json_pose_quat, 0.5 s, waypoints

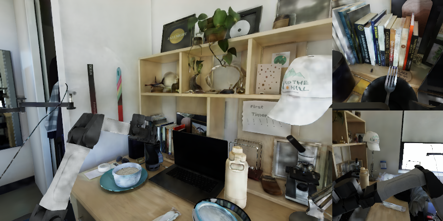R 573 248 183, 85 37 -37, 40 -92 0, 72. Camera 9 -559 517, 65 75 -13, 76 -65 -1
{"arm": {"position": [0.573, 0.248, 0.183], "rotation": [0.116, -0.810, -0.168, -0.550], "gripper": 0.072}}

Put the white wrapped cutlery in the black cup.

{"arm": {"position": [0.440, 0.077, 0.204], "rotation": [0.045, -0.940, -0.106, -0.321], "gripper": 0.074}}
